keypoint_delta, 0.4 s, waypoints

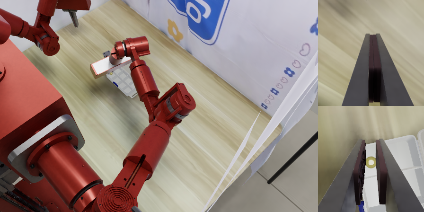R -193 983 751, -25 88 41, 85 0 52, 8. L -347 937 961, 2 100 1, 100 -2 -9, 0. Camera 1024, 0 86 51, 100 0 0

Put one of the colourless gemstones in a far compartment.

R500500500487500492513500508 L500500500
